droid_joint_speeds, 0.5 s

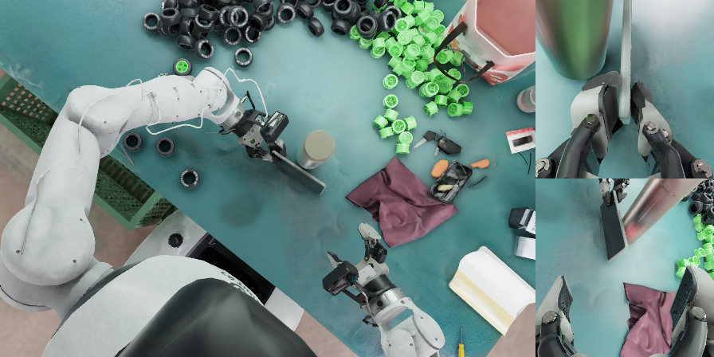R joints -100 -21 72 -120 -83 -28 -10, 301 -135 200, 32 83 -45, 89 -11 44, 99. L joints 38 -58 2 -50 62 -49 36, 363 96 46, -3 -91 -41, -97 -7 23, 8. Camera 255 45 1212, 4 3 -100, 62 -79 0

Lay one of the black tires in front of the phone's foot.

[0.00, 0.00, 0.00, 0.00, 0.00, 0.00, 0.00, 0.18, 0.00, 0.00, 0.00, 0.01, 0.01, 0.00, 0.02, 0.67]
